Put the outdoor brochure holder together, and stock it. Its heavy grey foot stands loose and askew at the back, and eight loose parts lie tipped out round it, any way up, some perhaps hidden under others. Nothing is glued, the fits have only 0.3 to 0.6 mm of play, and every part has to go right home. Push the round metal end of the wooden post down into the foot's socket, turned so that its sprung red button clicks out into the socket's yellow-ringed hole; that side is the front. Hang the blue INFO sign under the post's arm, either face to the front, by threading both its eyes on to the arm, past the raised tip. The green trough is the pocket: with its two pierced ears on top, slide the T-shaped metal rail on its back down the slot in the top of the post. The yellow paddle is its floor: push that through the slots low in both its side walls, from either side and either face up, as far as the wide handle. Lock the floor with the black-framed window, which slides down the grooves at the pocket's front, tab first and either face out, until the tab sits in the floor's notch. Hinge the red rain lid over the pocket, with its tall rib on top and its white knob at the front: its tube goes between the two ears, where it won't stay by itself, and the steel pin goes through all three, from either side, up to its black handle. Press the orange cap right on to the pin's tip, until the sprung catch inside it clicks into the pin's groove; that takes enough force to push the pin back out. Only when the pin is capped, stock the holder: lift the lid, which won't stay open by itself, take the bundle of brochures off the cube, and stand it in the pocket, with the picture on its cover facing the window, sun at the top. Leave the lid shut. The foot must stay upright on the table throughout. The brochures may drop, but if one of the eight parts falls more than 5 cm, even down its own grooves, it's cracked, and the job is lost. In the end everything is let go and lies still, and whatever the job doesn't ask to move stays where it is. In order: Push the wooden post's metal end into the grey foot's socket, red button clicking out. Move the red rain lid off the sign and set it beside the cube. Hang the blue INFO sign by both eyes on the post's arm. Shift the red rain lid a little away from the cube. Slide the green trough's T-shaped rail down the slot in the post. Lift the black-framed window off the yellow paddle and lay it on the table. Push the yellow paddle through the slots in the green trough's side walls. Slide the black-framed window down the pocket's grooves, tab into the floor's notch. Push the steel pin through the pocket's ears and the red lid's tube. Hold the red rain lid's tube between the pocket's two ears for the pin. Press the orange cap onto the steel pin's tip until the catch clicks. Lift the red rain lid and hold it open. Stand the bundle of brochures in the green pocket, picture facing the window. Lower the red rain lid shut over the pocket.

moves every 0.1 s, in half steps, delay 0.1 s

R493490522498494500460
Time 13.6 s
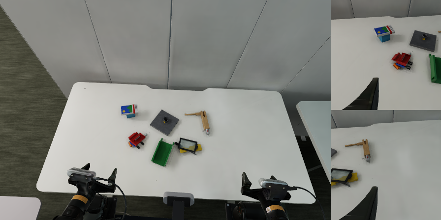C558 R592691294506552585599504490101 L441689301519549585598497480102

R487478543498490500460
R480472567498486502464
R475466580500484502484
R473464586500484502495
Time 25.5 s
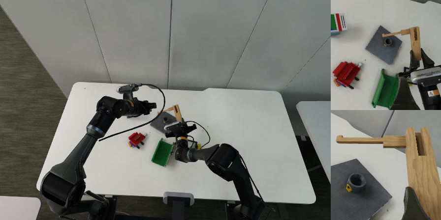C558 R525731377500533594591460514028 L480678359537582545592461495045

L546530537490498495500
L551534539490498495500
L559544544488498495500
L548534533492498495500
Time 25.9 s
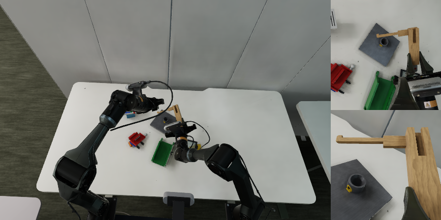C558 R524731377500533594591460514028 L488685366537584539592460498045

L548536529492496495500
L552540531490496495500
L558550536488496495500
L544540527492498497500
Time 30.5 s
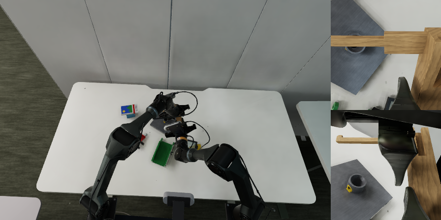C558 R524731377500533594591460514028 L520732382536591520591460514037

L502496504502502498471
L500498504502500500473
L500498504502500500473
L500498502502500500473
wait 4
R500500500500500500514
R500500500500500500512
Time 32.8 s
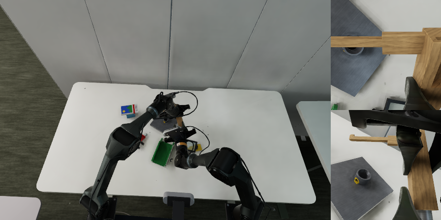C558 R523729369499532595590459515039 L520732382537591521591460513028

R511496479
R511496479
R511496483
R509498489
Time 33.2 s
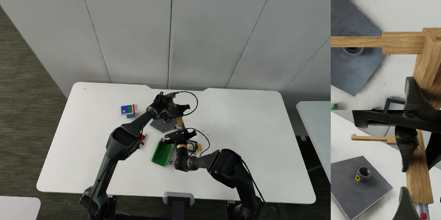C558 R523728366499532595590459515039 L520732382537591521591460513028

R510500493
R510500495
R510500495
R510500495
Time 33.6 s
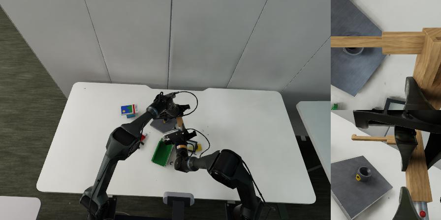C558 R523727366499532595590459515039 L520732382537591521591460513028

R508502497
R506502498
hold
hold
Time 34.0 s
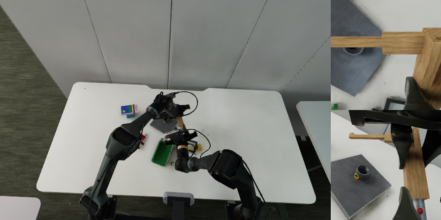C558 R524728365500532595590459514039 L520732382537591521591460513028

hold
hold
R515486511496502506500 L495508512508502499490
R531472520495506512500 L489516523516504501490
R552474531489510519500 L486522535526506502490
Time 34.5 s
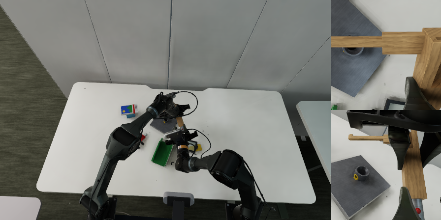C558 R525726365500532595591461513039 L521733383537590522591460512028

R570484536483512521500 L481522545534510504490
R560496530483508517500 L483512543532510504490
R554520531479506515500 L485504541534510502490
R552540533473504514500 L483498541536510502490
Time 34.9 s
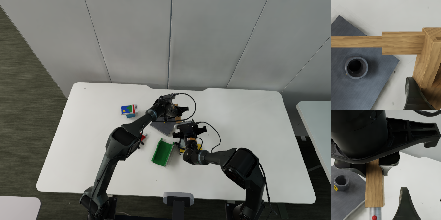C558 R536722371504539592596472508039 L519737388537587533592460502028

R546546531473504512500 L484496539534508502490
R550548529469504514500 L484490539536510502490
R552546531469504516500 L484486537540510503490
R544538527473502516500 L486484533536510502490
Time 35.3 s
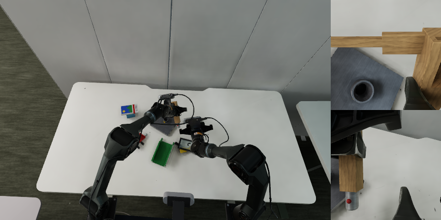C558 R546730375505553585598481507039 L517738393539580545592462490028

R542538535471500520500 L484478531538510504490
R541540544469498524500 L482474531542512503490
R526528534477496517500 L486476525534508502490
R505530540477490519500 L483472523538510502490
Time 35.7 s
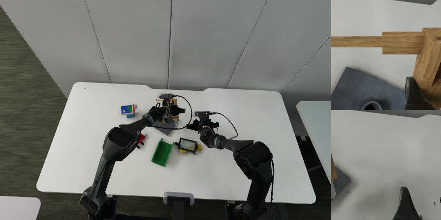C558 R554735380500566575600495504039 L516736397541571557591466476028

R485538551475482524500 L481468521542510501490
R463538556474474532500 L477462515548514505490
R458536557474472534500 L475458512552514505490
R451530549476468532500 L472458502552514505490
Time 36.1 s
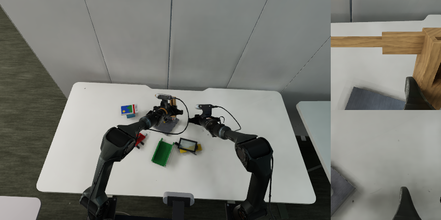C558 R553740389485573566599511510039 L513733399544558568590474464028

R449524541476464532500 L469460492553514507490
R460518531478466529500 L469468480549514507490
R471514520482470525500 L470472474542512505490
R479512513485474519500 L472476474536510504490
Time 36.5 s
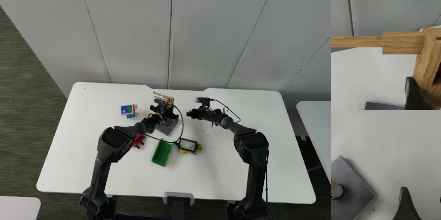C558 R546743397462575554592531523039 L509729397549542577587488452028

R486510507491480513500 L479480483526506502490
R490508505491478513500 L483484487520504503490
R492508503491476513500 L485488487516504501490
R494506504489476513500 L485490487516504501490
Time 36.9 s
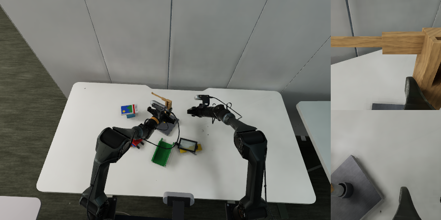C558 R544744400450574546587540529039 L507727394551533579585495447028

R498506502491478513500 L485492487514504501490
R500504496487472517500 L488494493510502501490
R502502494485464521500 L490498497508500499490
R499500488485464519500 L492500501506500500490
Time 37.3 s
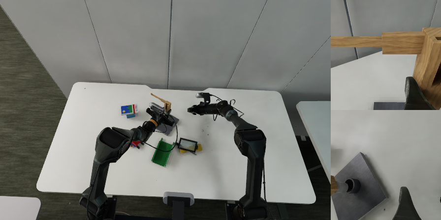C558 R543744401439571536579550536039 L505727392553530579583498445028

R495502482487468515500 L494504500
R495504482491480509500 L492506501
R497504486492488504500 L492508501
R499504490496492502500 L492508501
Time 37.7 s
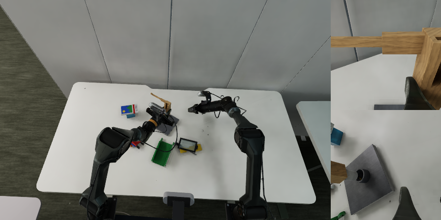C558 R543743401430567524570558542039 L506727392553529580583499445028

R499506492498494502500 L492508499
R500506494 L492508499
R500506494 L494506500
R500504496 L494506500
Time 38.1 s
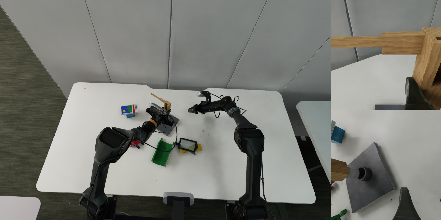C558 R542744400429567522569559543039 L505727392553528580583499445028

L496504500
L498504498
L498504498
hold
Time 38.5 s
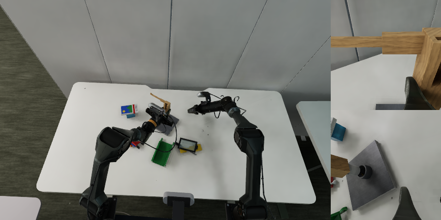C558 R542744399429567521568559543039 L505727392553528580583499445028

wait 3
L500504500
L504510500
L502508500
L502504500
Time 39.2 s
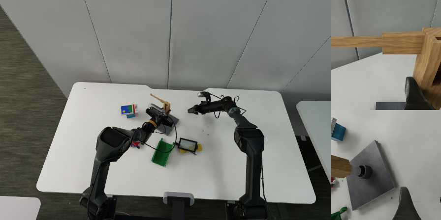C558 R542744400429567521568559544039 L505729392553528580583500445028

L502500502
L502502502
L500504502
L500504502
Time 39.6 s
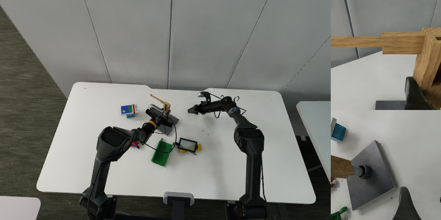C558 R542744400429567521568559544039 L505730392553528580583500445028

L502502502
L502502502
L502506502
L502508504
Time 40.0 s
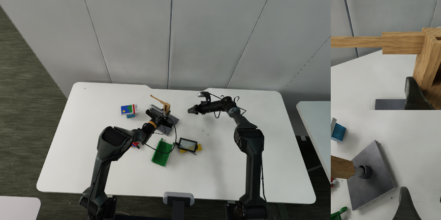C558 R542744400429567521568559544039 L505731392553529580583500445028

L500506504
L500502502
hold
hold
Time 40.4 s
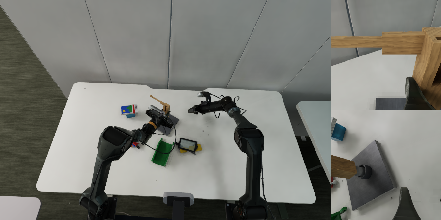C558 R542744400429567521568559544039 L504732392553528580583500445028

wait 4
L502506502500498500490
L502512502
L502516502
L504512500
L504512500
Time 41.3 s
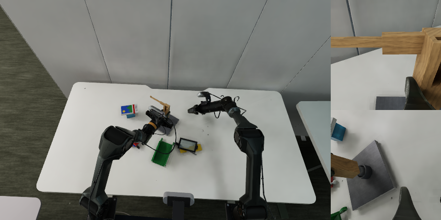C558 R542744400429567521568559544039 L504734392552528580584500446028

L502514500
L504518500502498500490
L504518500
L504518500
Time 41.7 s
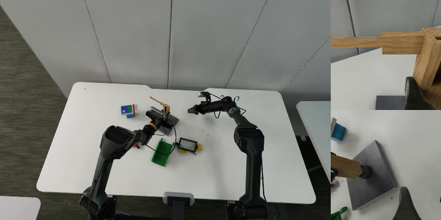C558 R542744400429567521568559544039 L504735392552527581584500446028

L504518498
L504518498
L502516498
L502512498
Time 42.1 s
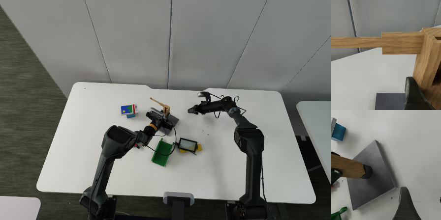C558 R542744400429567521568559544039 L504737393551527581584500447028

L504508498
L502508498
L502508498
L504508498
L502508498
L502508498
L502508498
L502500500
L500494504502502500490
L502488504
L502484506504502498490
L502484506
L502484506
L502484506
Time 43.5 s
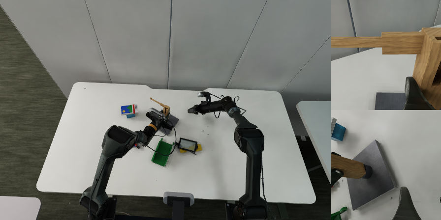C558 R542744400429567521568559544039 L504737393552527581584500446028

L502484506
L502484506
L502486504
L502486504
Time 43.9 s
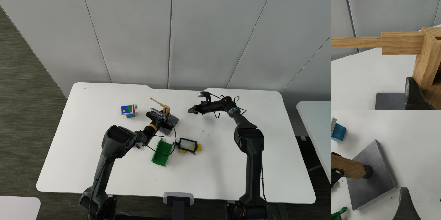C558 R542744400429567521568559544039 L505737393552527581584501446028

L502486504
L502488504
L502488504
L502488504
L500490504
L500490502
L500490502
L502492502
L502492502
L502492502
L500492502
L500494502
L500494502
L500494502
L500494502
L500494502
L500494502
L500494500
L504502500500500500490
L506510498496498504490
L504510498498498504515
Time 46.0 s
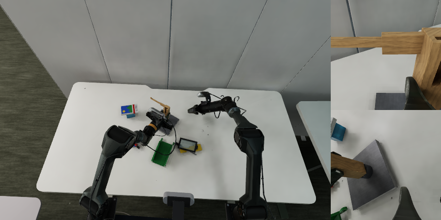C558 R542744400429567521568559544039 L505737393552527581584501446028

L504510498498498502515
L502508496498498502512
L495538486490500507500
L493556482485500511500
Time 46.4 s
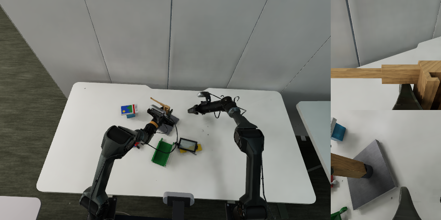C558 R542744400429567521568559544039 L506731395552520583585501447041

L491556483485500511500
L486552473485500511500
L482544465487500509500
L465528450486502507500
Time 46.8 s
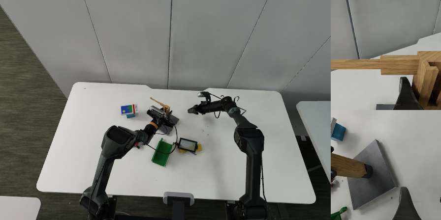C558 R542744400429567521568559544039 L505734393552523582585501447041

L452510439488504505500
L461500452492504503500
L451508457482508503500
L441518456472514506500
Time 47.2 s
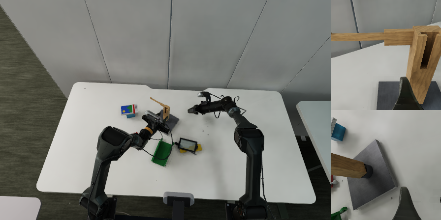C558 R542744400429567521568559544039 L499734385552529580584501445041

L447526461472514506500
L443534456471512510500
L439538448469510512500
L436540444467510512500
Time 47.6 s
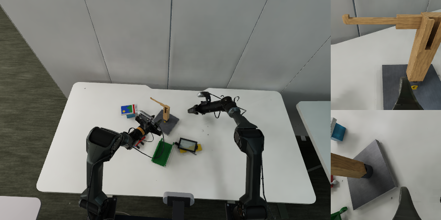C558 R542744400429567521568559544039 L490735380556539573580496440041

L430540442467508514487
L430542440467506516487
L428542436467504518493
L426542437469502518500
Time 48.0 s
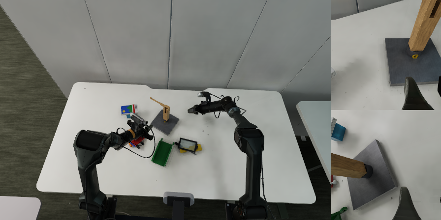C558 R542744400429567521568559544039 L479738372556552564578492438029

L430538440473502518500
L439534448477500515500
L449530455479500515500
L464526464483500511500
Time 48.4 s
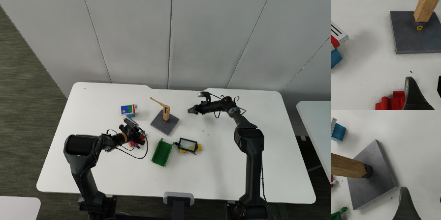C558 R542744400429567521568559544039 L469741365553563557578491438029

L468524468485498509500
L470524470487498509500
L472522472489498509500
L474522474489498509500
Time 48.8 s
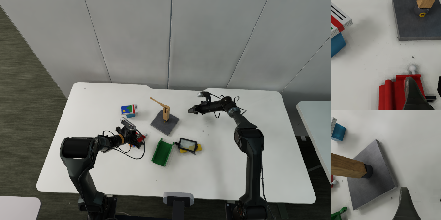C558 R542744400429567521568559544039 L465742361550568554578491438029

L476520475488498507500
L476520475488498507500
L481520479490498507500
L481520479490498507500
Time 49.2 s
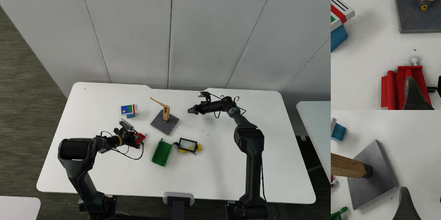C558 R542744400429567521568559544039 L463743359549570552578491438029

L481518479490498507500
L483516483492498504500
L487516485492498504500
L489516487492498504500
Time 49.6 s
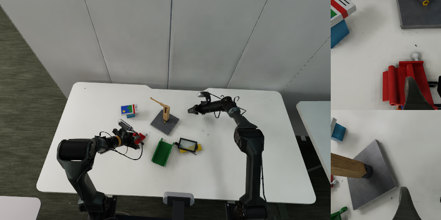C558 R542744400429567521568559544039 L461743359548571551578492439029

L491516487492498504500
L491516487494498504500
L491514487494498504500
L493512488
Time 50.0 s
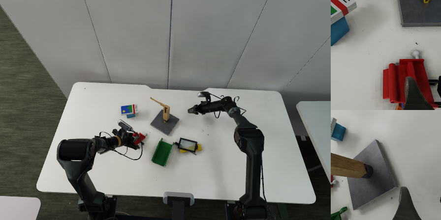C558 R542744400429567521568559544039 L461744358547572551579491439029

L496508494
L498504498
hold
hold
